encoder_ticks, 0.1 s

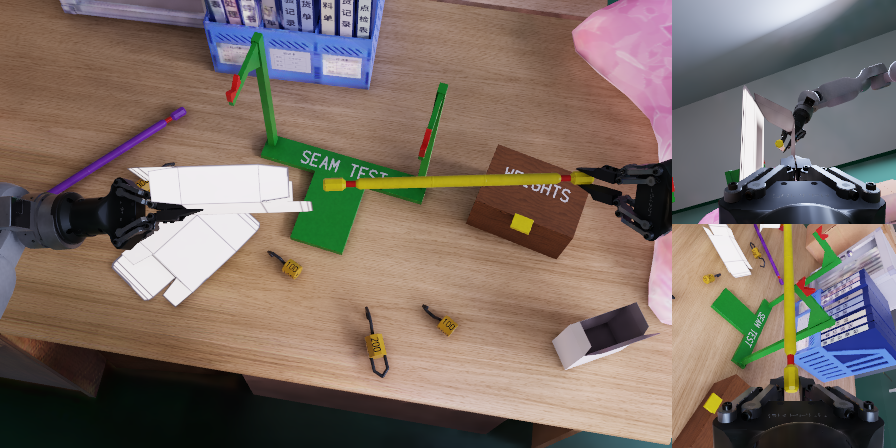R joints 57 23 -95 94 35 20 -44, 558 -215 329, 42 71 -57, 68 17 71, 15. L joints 63 -29 -17 -78 -77 -29 85, 429 248 297, 15 -94 29, -93 -24 -27, 2. Camera 92 -6 1163, 38 8 -92, 21 -98 0
2696,2306,969,3114,2446,2279,1553,15,2759,1717,1850,1158,1171,1715,3018,2

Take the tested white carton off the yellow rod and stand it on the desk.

2696,2306,969,3114,2446,2279,1552,0,2769,1738,1886,1154,1124,1765,3018,0
